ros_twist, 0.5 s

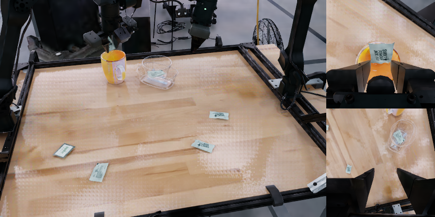R 72 -133 194, 3 21 -98, 95 -30 -3, 51. L 227 118 131, 26 5 -96, 52 -85 10, 31. Camera -758 120 616, 78 -15 -61, -18 -98 0

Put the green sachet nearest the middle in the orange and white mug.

right_twist: {linear: {x: -0.246, y: -0.160, z: -0.294}, angular: {x: -1.01, y: 0.23, z: -0.04}}
right_gripper: {position: 0.053}
left_twist: {linear: {x: 0.000, y: 0.000, z: 0.000}, angular: {x: 0.00, y: 0.00, z: 0.00}}
left_gripper: {position: 0.018}
